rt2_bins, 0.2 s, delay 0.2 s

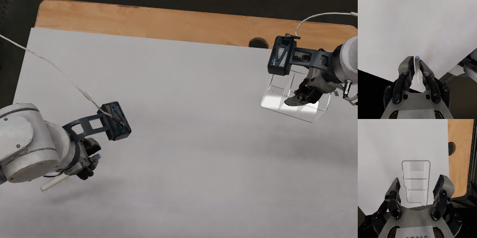R 531 -192 100, 11 40 -91, 97 -23 1, 88. L 336 205 81, 14 -21 -97, -84 -54 0, 12. Camera 168 13 921, 30 3 -95, 10 -100 0

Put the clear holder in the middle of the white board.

0 128 129 128 129 128 128 169 134 125 144 102 112 124 255
